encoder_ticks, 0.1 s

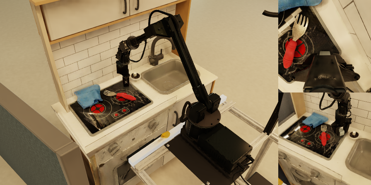R joints 1 42 -3 3 51 -58, 393 6 22, -1 1 -100, 84 -54 -1, 39. Camera -286 446 660, 60 -45 -66, -60 -80 0
2060,2525,2019,2079,2634,1390,39

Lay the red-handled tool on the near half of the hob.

2060,2513,2021,2078,2641,1384,41
